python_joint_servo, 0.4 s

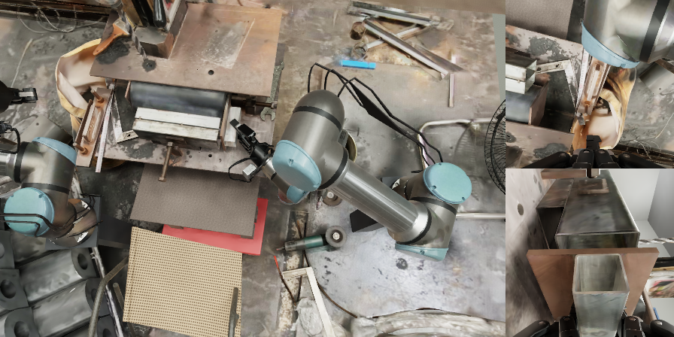R joints 151 -29 119 -268 -114 94, 272 9 77, 79 61 -4, 6 -1 100, 41. L joints -6 -153 118 -52 -62 -98, 253 493 353, 47 1 -88, -3 100 -1, 0. Camera -186 -29 1035, 31 -1 -95, -7 -100 -1
right.servo_j([2.643, -0.499, 2.084, -4.682, -1.985, 1.638])
right.gripper.move(0.041)
left.servo_j([-0.098, -2.673, 2.064, -0.901, -1.087, -1.713])
left.gripper.move(0.000)

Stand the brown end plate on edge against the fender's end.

right.servo_j([2.508, -0.504, 2.077, -4.675, -1.847, 1.631])
right.gripper.move(0.000)
